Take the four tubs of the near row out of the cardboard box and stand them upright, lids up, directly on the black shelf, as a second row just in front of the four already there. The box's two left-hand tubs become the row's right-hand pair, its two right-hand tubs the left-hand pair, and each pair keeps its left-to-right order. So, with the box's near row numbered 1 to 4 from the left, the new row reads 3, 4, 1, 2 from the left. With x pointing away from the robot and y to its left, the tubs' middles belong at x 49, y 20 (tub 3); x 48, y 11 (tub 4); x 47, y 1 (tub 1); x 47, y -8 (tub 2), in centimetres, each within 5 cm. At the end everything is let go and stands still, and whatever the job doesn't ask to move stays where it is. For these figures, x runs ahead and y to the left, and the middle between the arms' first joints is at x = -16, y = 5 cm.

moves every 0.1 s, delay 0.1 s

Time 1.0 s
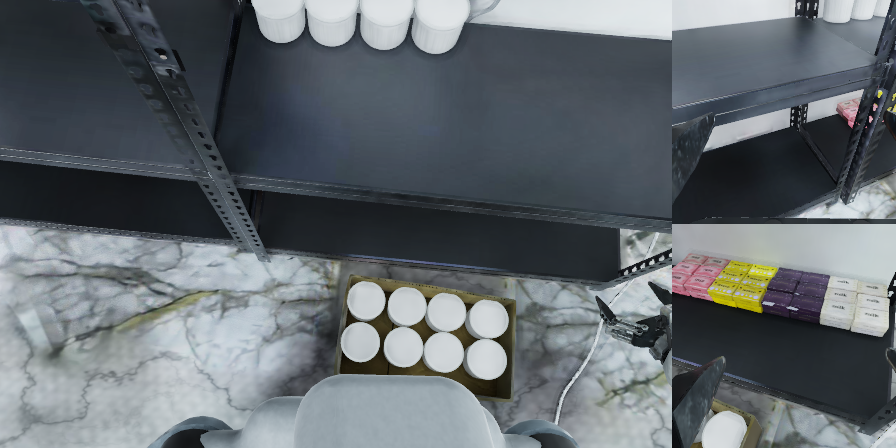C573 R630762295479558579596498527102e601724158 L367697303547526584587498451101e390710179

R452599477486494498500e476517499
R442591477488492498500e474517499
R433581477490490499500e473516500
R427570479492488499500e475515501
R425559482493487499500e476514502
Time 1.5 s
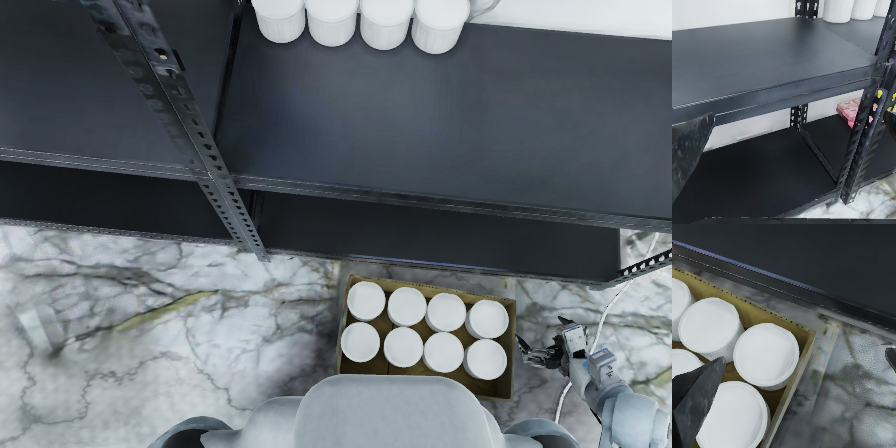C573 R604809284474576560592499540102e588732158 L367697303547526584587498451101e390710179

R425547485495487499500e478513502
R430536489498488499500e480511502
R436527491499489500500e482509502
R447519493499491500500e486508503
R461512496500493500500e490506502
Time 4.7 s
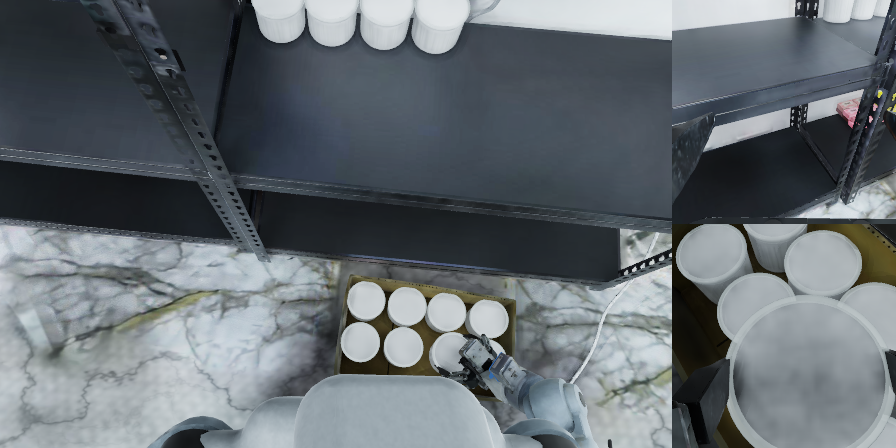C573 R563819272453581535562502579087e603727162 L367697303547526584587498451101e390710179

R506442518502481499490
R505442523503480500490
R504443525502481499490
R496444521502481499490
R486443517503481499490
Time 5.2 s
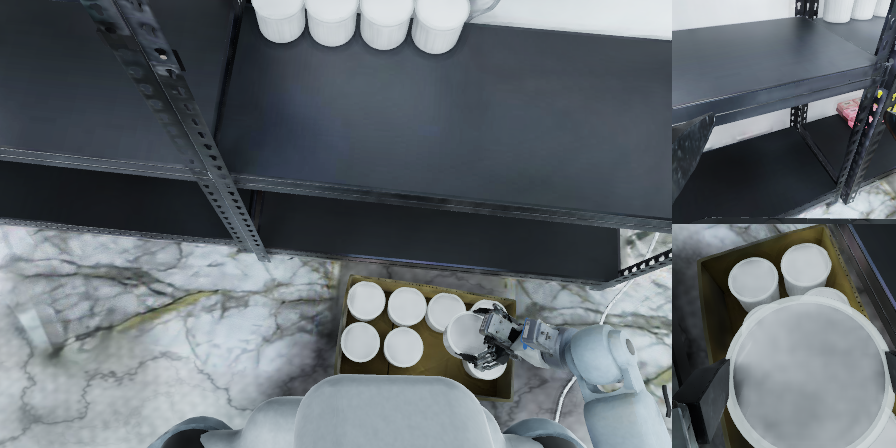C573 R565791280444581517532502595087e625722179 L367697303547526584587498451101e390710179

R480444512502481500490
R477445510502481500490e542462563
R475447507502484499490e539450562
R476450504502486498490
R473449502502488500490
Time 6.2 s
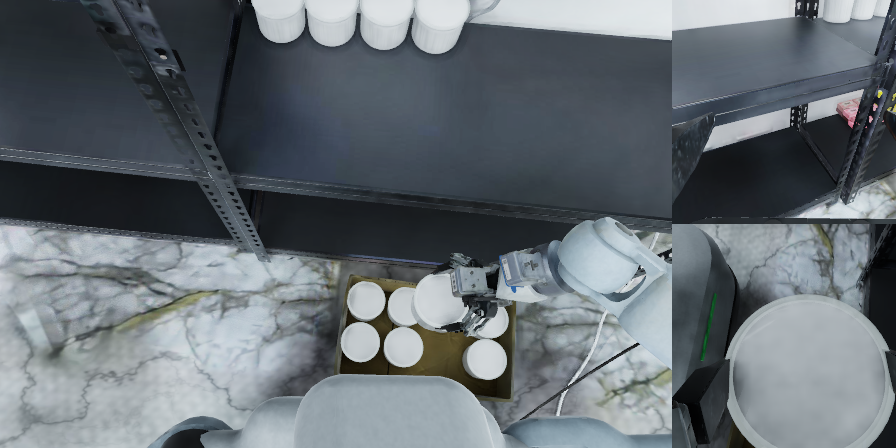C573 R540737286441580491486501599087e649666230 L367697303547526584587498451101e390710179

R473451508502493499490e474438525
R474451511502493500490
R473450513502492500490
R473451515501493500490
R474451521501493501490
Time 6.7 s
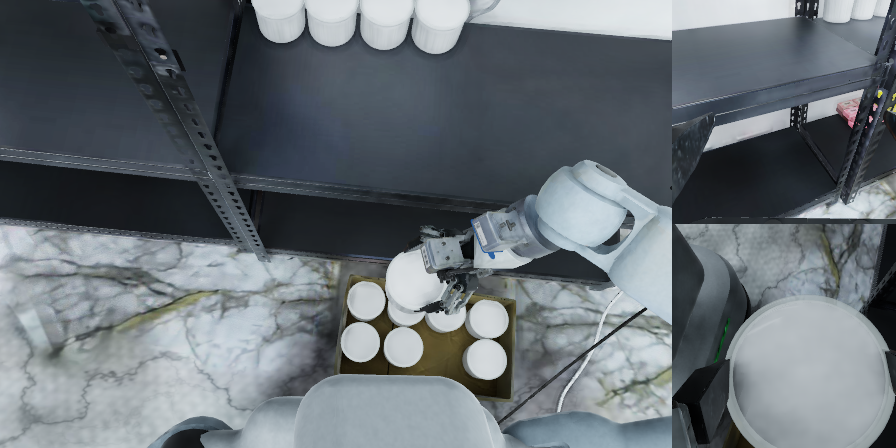C573 R527713290443581483473501596087e636637243 L367697303547526584587498451101e390710179

R476452526501493501490
R479456536501495501490
R482460543501495501490
R486467541501496501490
R488472537501497501490
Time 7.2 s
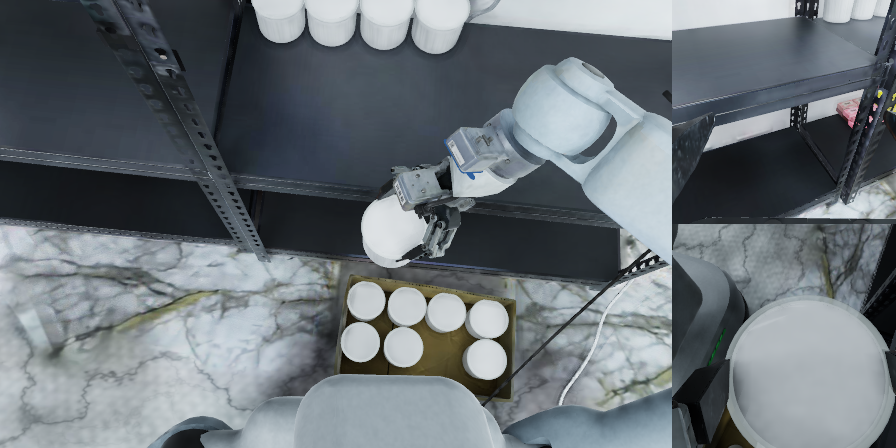C573 R517692305446581477462501593087e621624256 L367697303547526584587498451101e390710179

R493484521
R496493508
R498498499
R498498499
R498498499
R499498499
hold
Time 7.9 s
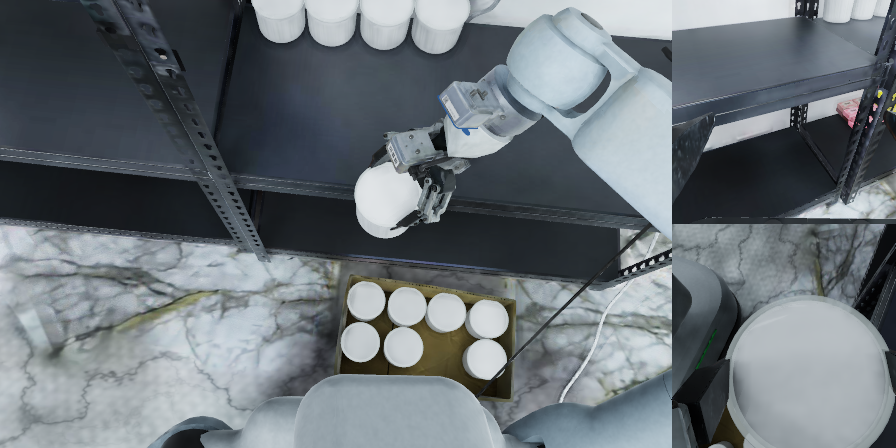C573 R516686313446580476461500592087e615621262 L367697303547526584587498451101e390710179

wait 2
R495499507500502500490e497499503
R483499526500508501490e487498512
R468501552500515501490e474497524
R457504573500520501490e462499535
R449509588500523501490e452504543
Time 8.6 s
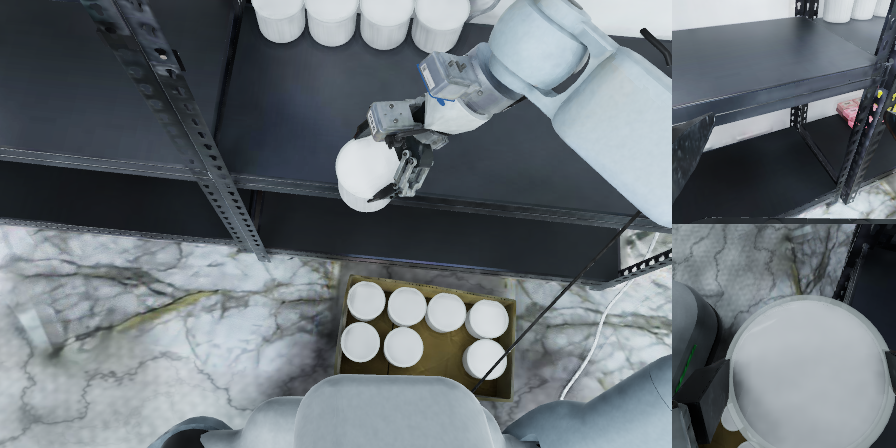C573 R506686327441580485475500597087e607621269 L367697303547526584587498451101e390710179

R445515594501525501490e445510546
R444521592501525500490e441517545
R446526582500523499490e440523542
R450528569499520499490e443527536
R458527553499516499490e451527527
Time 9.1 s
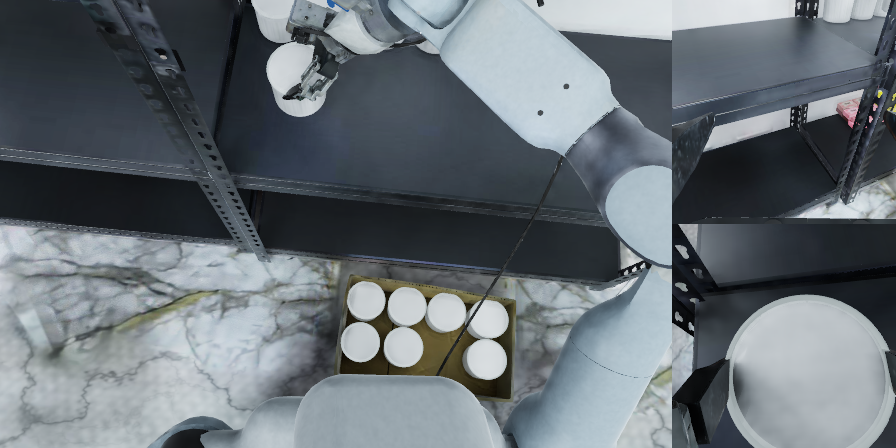C573 R480696371441580511517499599087e581627291 L367697303547526584587498451101e390710179

R469522538500513500490e463522519
R482514522500508500490e479514510
R494506508e491507504
R499500503
R501499502
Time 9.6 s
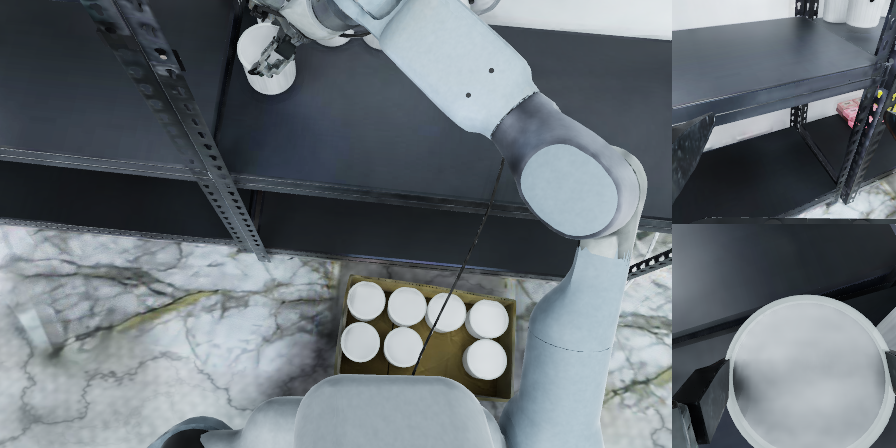C573 R469704384443580519532500595087e567635299 L367697303547526584587498451101e390710179

R501500502
hold
hold
R501503500
R501505500
R501507500
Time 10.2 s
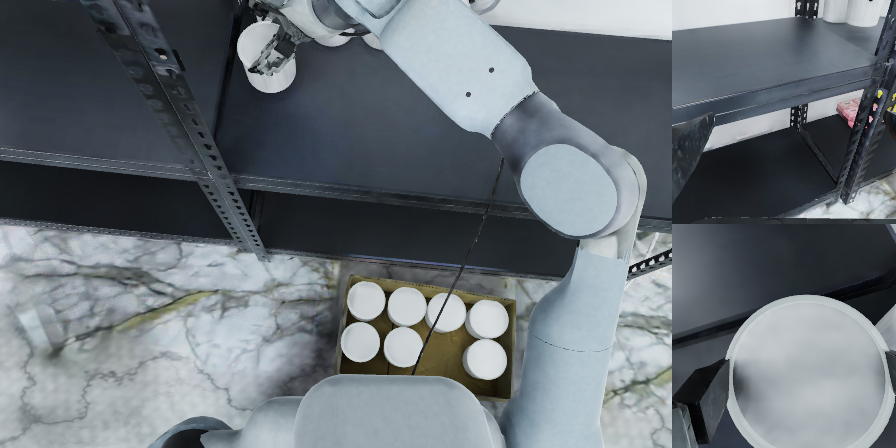C573 R469704385444580519532500595087e567635299 L367697303547526584587498451101e390710179

R500507500
R501506500e497497498
R501506500e497497498
R502506501
R500506500
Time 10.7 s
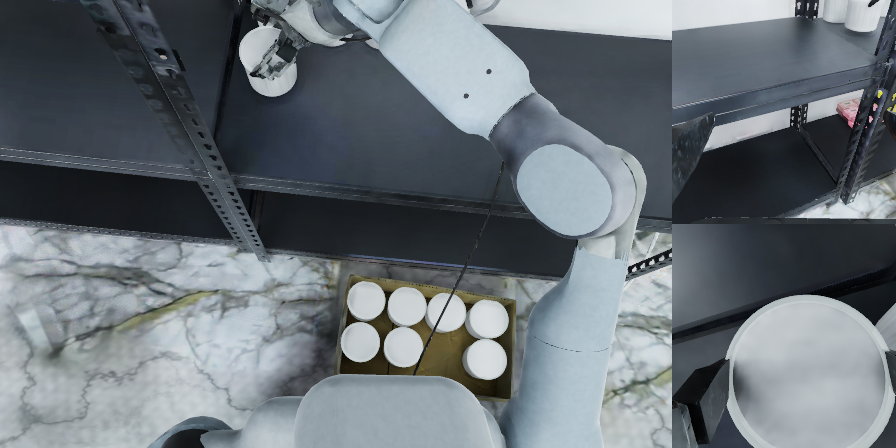C573 R469707385444580519532500595087e566635299 L367697303547526584587498451101e390710179

R500506499
R500507499
R500507499
R500506500
R501508499
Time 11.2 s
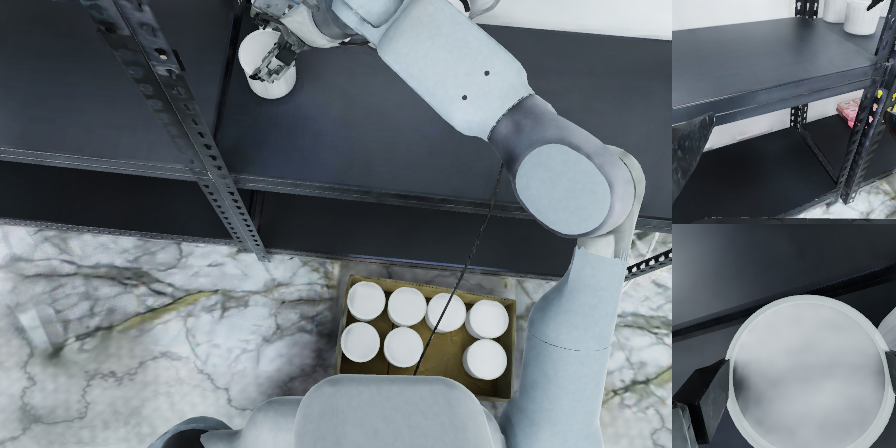C573 R469708385443580520532499595087e566636299 L367697303547526584587498451101e390710179

R500500500
R500500500500500500490
hold
hold
hold
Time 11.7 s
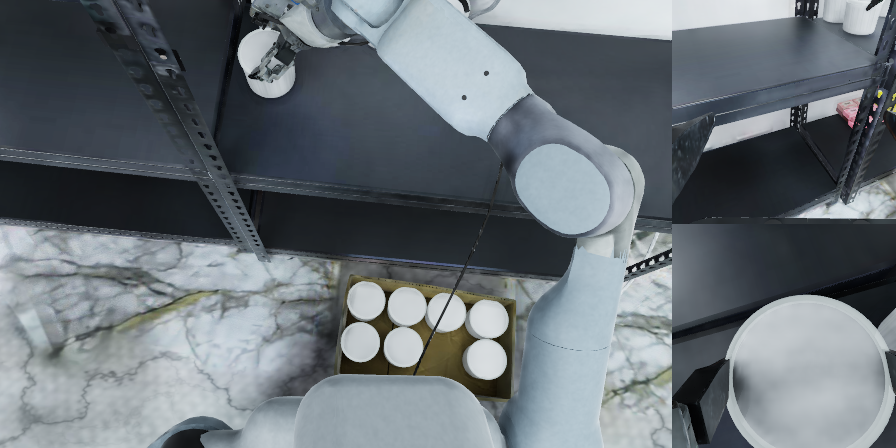C573 R468708385443580520532499595087e566636299 L367697303547526584587498451101e390710179

hold
R501501500500500500515
R501501500500500500515
R500501500500500500512
hold
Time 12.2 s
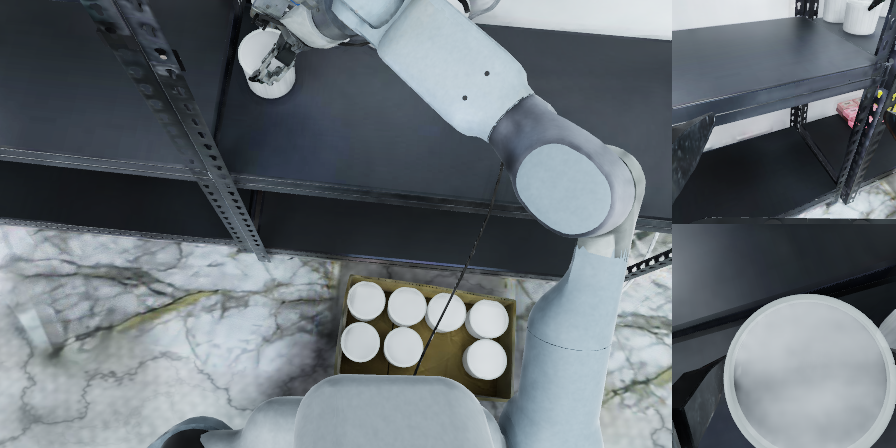C573 R468709385443580520532499595096e566636299 L367697303547526584587498451101e390710179

hold
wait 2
R500489500
R500478500499500499500
R503470492501500504500
R504468484504500509500
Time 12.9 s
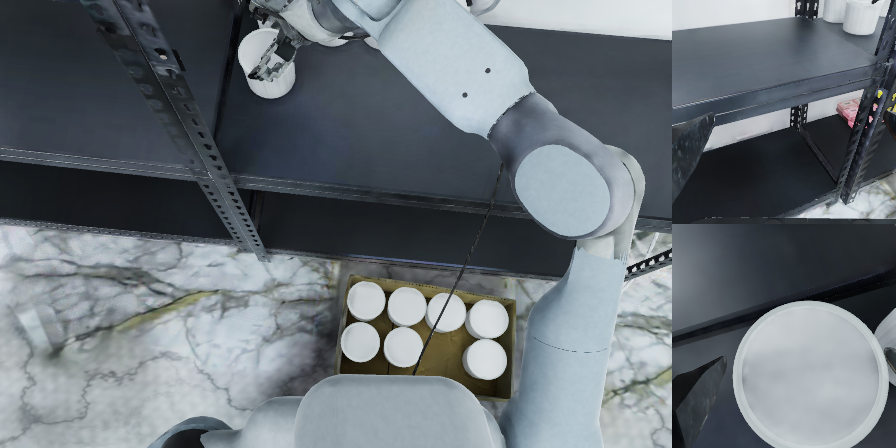C573 R469704385442579519532500595101e568634298 L367697303547526584587498451101e390710179

R510471468503500511500
R509472456503499511500
R505485468501498506500e526484481
R500497484e503490491
R500503497
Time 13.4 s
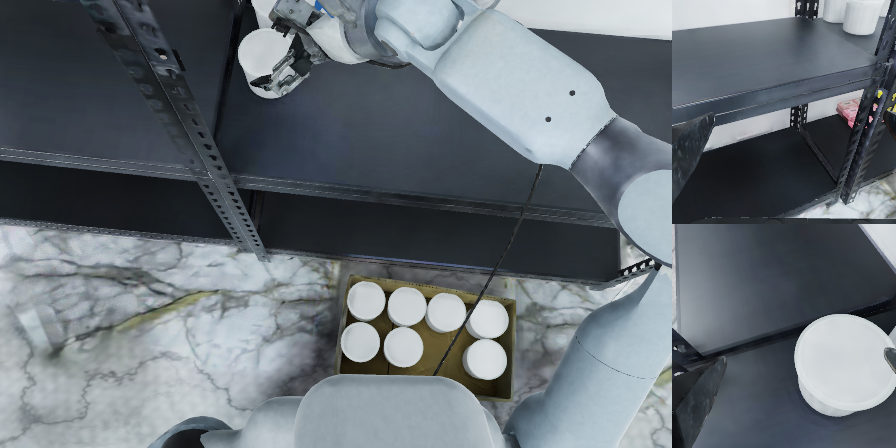C573 R472691373431568524533500595101e585627289 L367697303547526584587498451101e390710179

hold
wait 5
R502501499e500499499
R507505499500501498500e500495496
R516510498500502495500e500491492
R525514498500503493500e501487487
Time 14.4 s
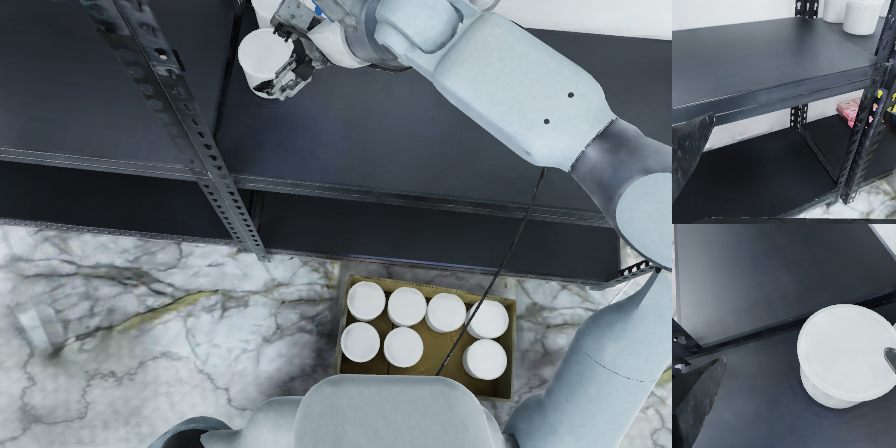C573 R474693372433570524533500594101e585624287 L367697303547526584587498451101e390710179

R535518497499504492500e501483483
R546521497499506491500e502480478
R557521497498508490500e503477473
R568520496498510489500e503476469
R577518494498512489500e503475465
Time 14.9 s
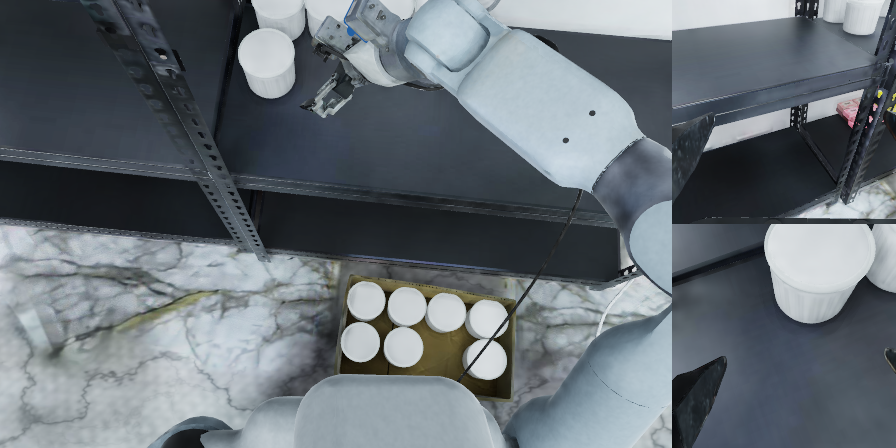C573 R495702369447580527542497591101e585615277 L367697303547526584587498451101e390710179

R585516490497514490500e503475460
R593513487496516492500e504476457
R598509482496519494500e504478453
R599505475496521496500e504480450
R597502467496523498500e504483447
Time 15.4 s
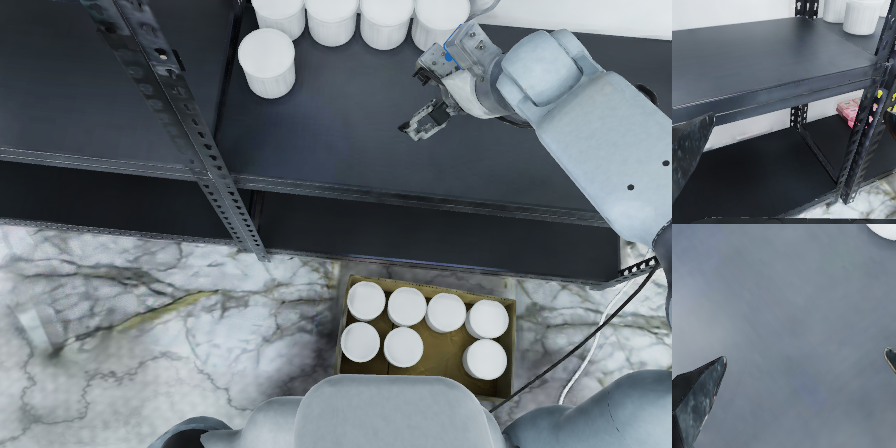C573 R539709360467588533565496576101e585603256 L367697303547526584587498451101e390710179

R593501460496524501500e505486445
R586501453497525504500e505490444
R576502448497526507500e504493443
R564504445498525510500e504497444
R551505445499524513500e504501446
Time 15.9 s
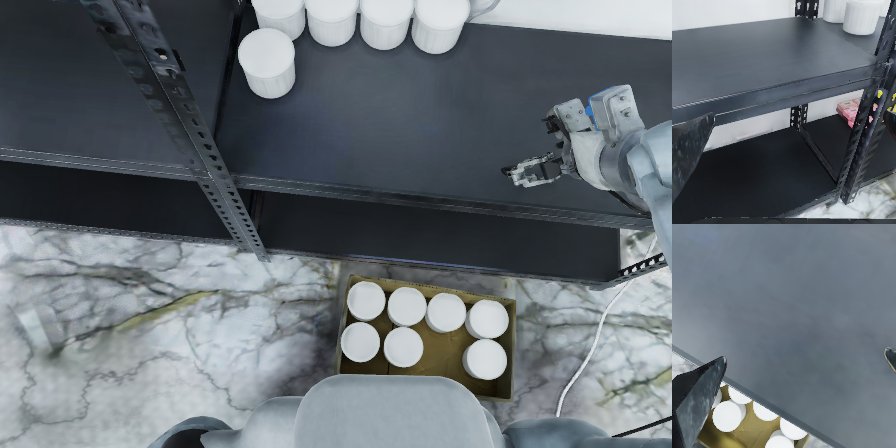C573 R577709339477589539589503545101e585597231 L367697303547526584587498451101e390710179

R538507446500524515500e504504447
R526508449501523517500e504507449
R515509453501520518500e504510453
R506509459502518518500e504512456
R498508466503517517500e503513460
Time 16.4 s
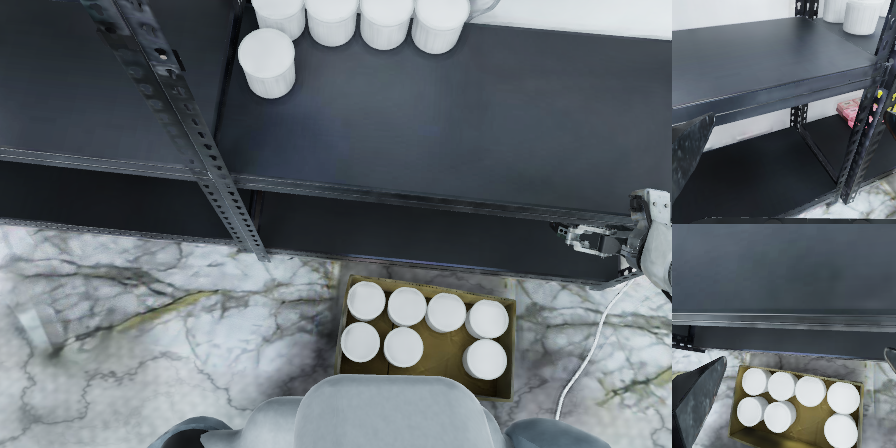C573 R594712310471581552595531504101e586600204 L367697303547526584587498451101e390710179

R493507472503515517500e503513464
R490505478502512516500e503513470
R489503483502510514500e503512475
R489502488502508511500e502510480
R490502492502505508500e502507486
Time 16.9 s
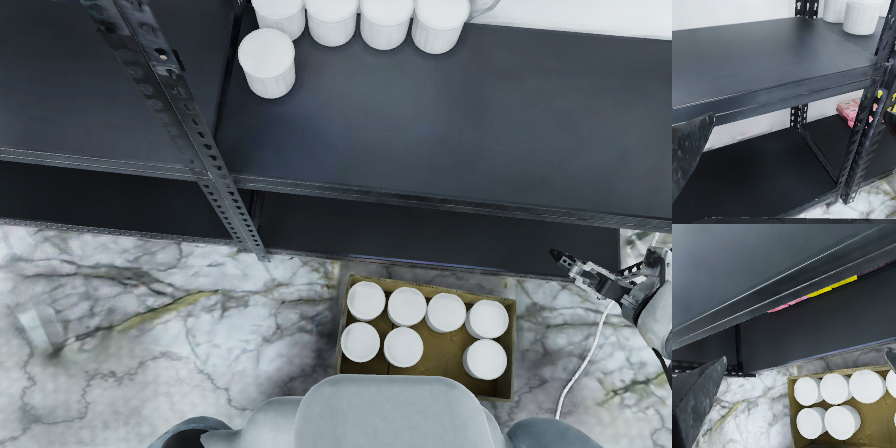C573 R590714299465569563582556486101e586606188 L367697303547526584587498451101e390710179

R494501495501503505500e502504492
R497501498e501502497
hold
hold
hold
